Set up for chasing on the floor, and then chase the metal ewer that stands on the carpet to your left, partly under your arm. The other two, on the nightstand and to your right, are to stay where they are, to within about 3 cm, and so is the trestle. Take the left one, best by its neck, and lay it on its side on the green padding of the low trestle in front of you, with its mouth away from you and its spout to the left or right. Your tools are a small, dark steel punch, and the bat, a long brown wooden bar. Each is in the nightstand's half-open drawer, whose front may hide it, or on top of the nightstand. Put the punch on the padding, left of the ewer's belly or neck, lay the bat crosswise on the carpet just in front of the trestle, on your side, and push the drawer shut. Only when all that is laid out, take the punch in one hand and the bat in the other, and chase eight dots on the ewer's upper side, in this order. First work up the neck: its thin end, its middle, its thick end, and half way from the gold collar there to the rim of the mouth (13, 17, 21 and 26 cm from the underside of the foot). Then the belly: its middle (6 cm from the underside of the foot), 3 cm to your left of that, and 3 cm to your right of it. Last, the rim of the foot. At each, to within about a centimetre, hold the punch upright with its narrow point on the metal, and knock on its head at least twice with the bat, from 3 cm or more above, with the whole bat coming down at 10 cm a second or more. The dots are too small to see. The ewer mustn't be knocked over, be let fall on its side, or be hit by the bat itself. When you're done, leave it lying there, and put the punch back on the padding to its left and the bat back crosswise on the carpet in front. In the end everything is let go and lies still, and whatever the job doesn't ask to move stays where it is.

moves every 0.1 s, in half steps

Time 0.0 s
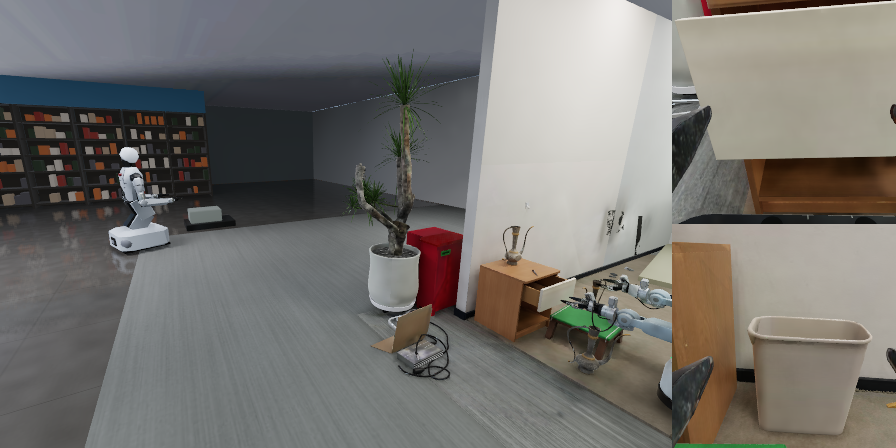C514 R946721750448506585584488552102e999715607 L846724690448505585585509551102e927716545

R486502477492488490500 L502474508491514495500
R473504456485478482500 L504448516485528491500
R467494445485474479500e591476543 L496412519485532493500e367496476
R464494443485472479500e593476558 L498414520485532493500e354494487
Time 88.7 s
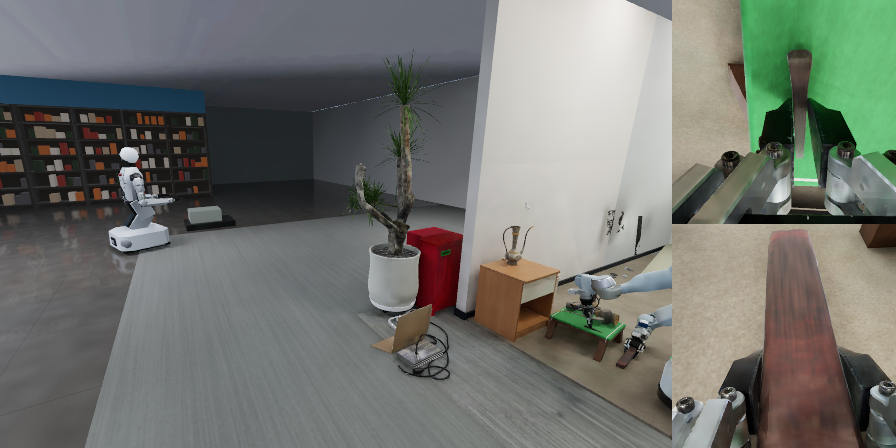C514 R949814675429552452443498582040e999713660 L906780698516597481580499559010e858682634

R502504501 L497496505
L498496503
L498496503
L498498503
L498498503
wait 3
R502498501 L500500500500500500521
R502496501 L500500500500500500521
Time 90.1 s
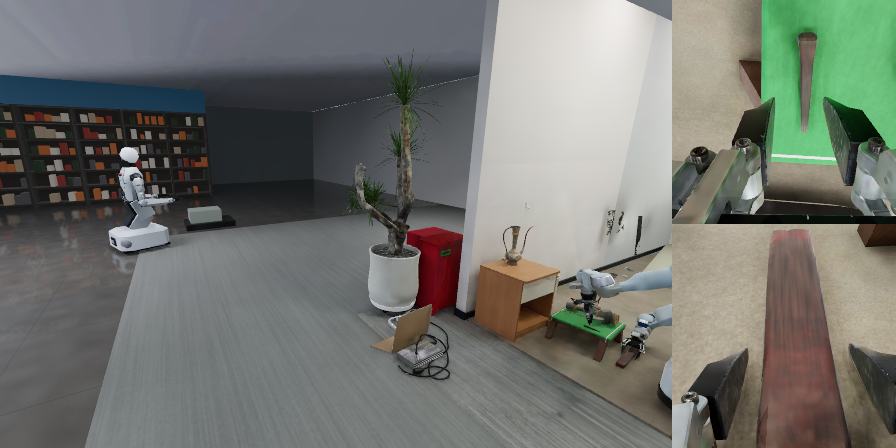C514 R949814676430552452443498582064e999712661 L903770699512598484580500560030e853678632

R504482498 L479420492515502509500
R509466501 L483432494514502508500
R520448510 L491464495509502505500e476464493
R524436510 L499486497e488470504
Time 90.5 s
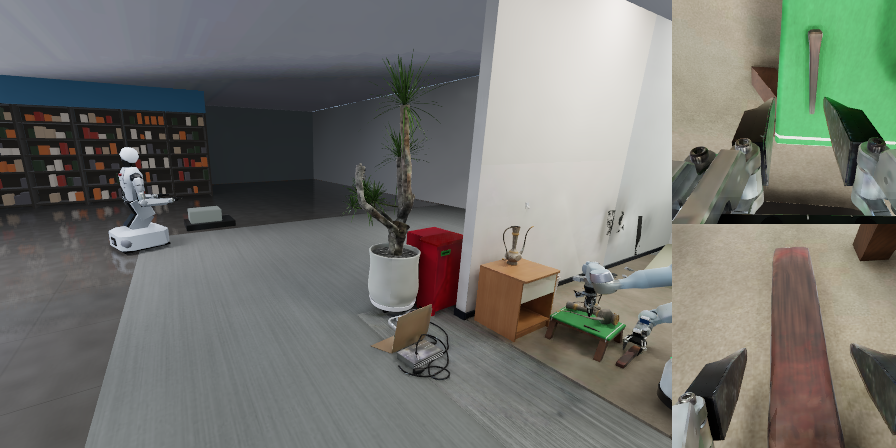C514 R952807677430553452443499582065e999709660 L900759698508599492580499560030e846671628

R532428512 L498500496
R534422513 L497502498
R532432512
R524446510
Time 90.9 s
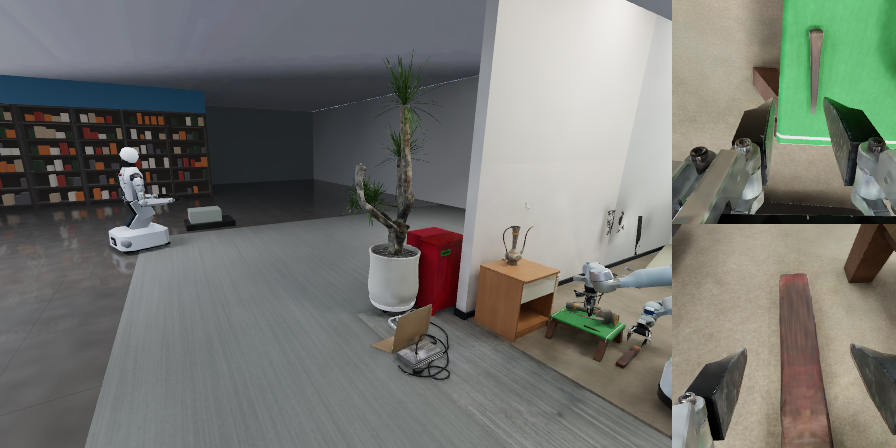C514 R958794680429553453443498582065e999701661 L900758698507599492580499559030e846670628

R512470503 Le499488506
R505488499 Le499488506
R500498496
hold
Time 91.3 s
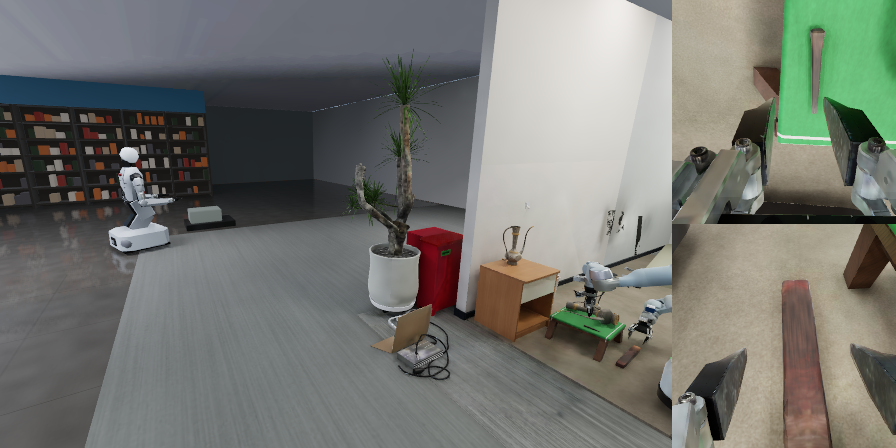C514 R959791680430553452443498582065e999699661 L900759698507599492580499559030e846669629

hold
hold
hold
hold
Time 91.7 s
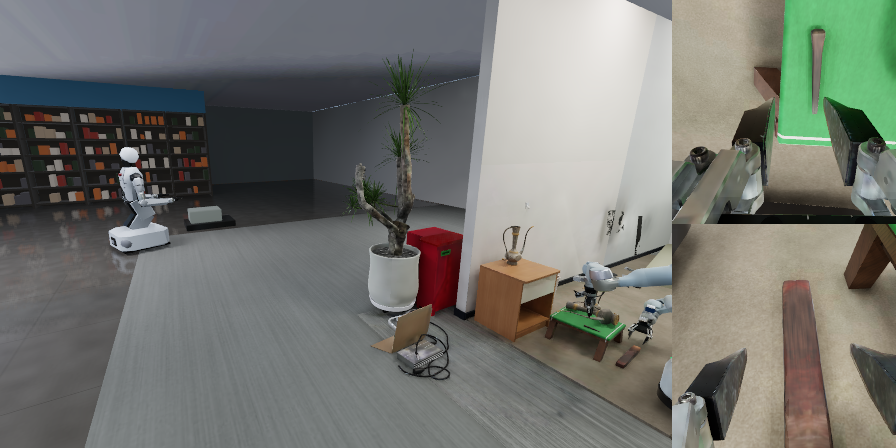C514 R959791680430552452443498582065e999699661 L900759698507599492580499559030e846668629

hold
hold
hold
hold
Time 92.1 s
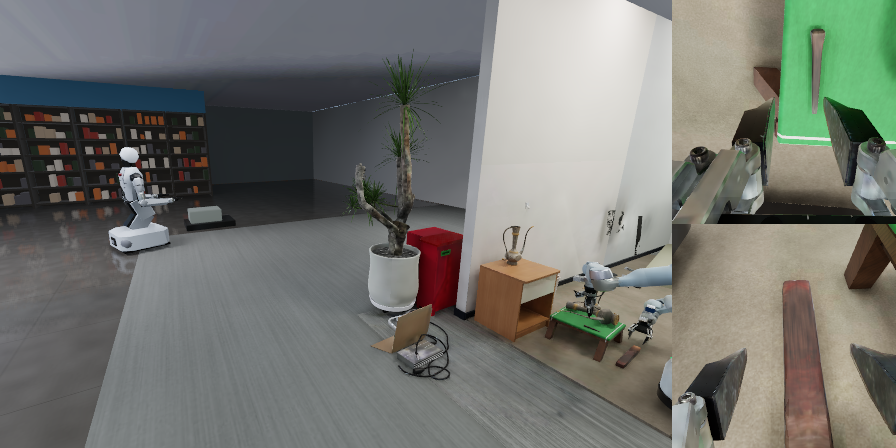C514 R959791680430552452443498582065e999699661 L900759698507599492580499559030e846668629

hold
hold
hold
hold
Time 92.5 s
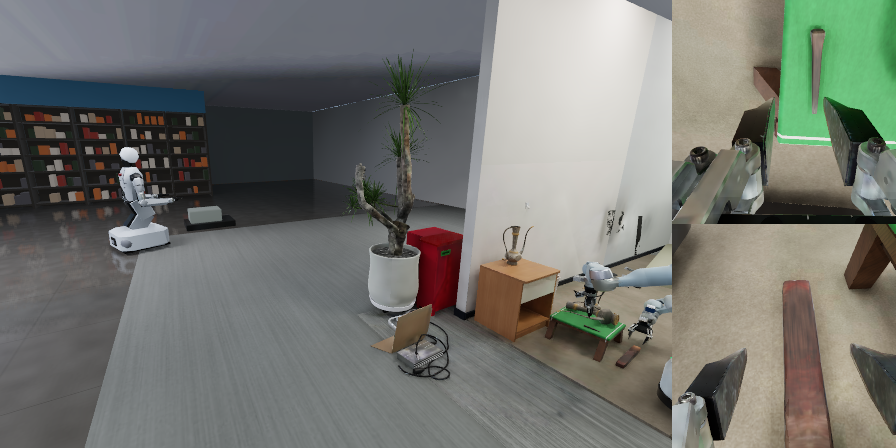C514 R959791680430552452443498582065e999699661 L900759698507599492580499559030e846668629

done
